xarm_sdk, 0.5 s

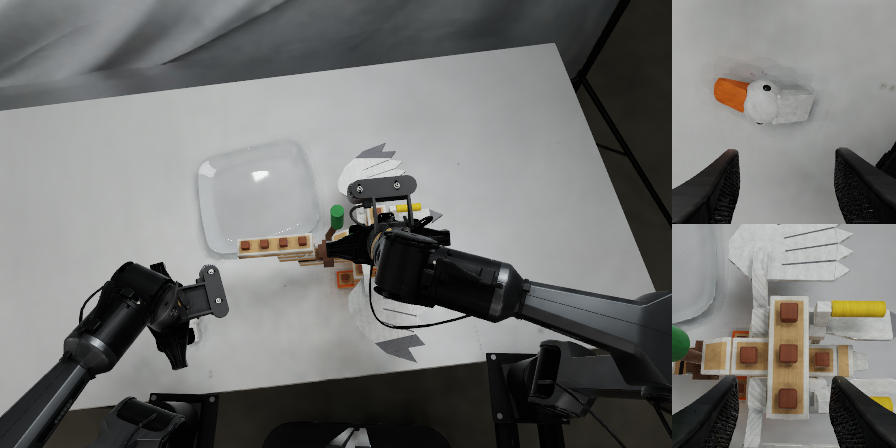R 224 -75 220, 50 0 -87, -2 -100 -2, 49. L 158 272 109, 5 18 -98, -97 -21 -9, 49. Camera -20 -13 840, 40 1 -92, -11 -99 -6
right.set_servo_cartesian([224.2, -74.8, 219.5, -179.0, -30.1, -1.9])
right.set_gripper_position(417)
left.set_servo_cartesian([157.9, 272.0, 109.4, -174.8, 9.6, -76.7])
left.set_gripper_position(417)

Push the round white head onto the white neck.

right.set_servo_cartesian([224.2, -74.9, 219.6, -179.0, -30.1, -1.9])
right.set_gripper_position(428)
left.set_servo_cartesian([165.8, 274.1, 104.1, -175.0, 5.0, -52.3])
